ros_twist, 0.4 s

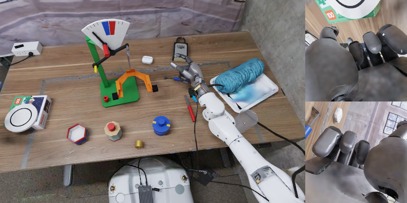R 661 -176 155, 48 87 9, -81 41 41, 95, tips -58 -112 236, -58 -226 234, -14 -136 142, 7 -136 145, 23 -142 130. L 536 608 114, 61 -33 -72, -6 89 -46, 29, tips -36 145 230, -37 185 232, -12 139 144, 10 141 147, 28 145 133. Camera 98 -4 788, 50 -7 -86, -13 -99 0

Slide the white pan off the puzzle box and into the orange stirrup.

right_twist: {linear: {x: 0.000, y: 0.000, z: 0.000}, angular: {x: 0.00, y: 0.00, z: 0.00}}
right_gripper: {position: 0.095}
right_thumb: {thumb_x: 0.000, thumb_y: 0.000, thumb_z: 0.000}
right_index: {index_x: 0.000, index_y: 0.000, index_z: 0.000}
right_middle: {middle_x: 0.000, middle_y: 0.000, middle_z: 0.000}
right_ring: {ring_x: 0.000, ring_y: 0.000, ring_z: 0.000}
right_little: {little_x: 0.000, little_y: 0.000, little_z: 0.000}
left_twist: {linear: {x: -0.073, y: 0.012, z: -0.017}, angular: {x: -0.66, y: -0.18, z: 0.26}}
left_gripper: {position: 0.028}
left_thumb: {thumb_x: 0.000, thumb_y: 0.000, thumb_z: 0.000}
left_index: {index_x: 0.000, index_y: 0.000, index_z: 0.000}
left_middle: {middle_x: 0.000, middle_y: 0.000, middle_z: 0.000}
left_ring: {ring_x: 0.000, ring_y: 0.000, ring_z: 0.000}
left_little: {little_x: 0.000, little_y: 0.000, little_z: 0.000}
